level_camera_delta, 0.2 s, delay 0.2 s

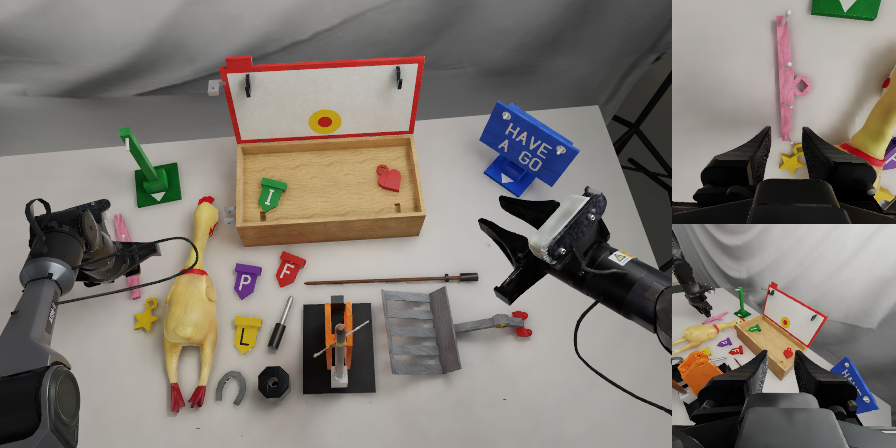R 196 561 277, -60 40 69, 69 -17 70, 31. L -365 837 308, -4 99 13, 95 0 30, 38. Camera 899, 0 90 43, 100 0 0

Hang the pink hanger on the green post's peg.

R500500500500500500501 L499536503500500500501
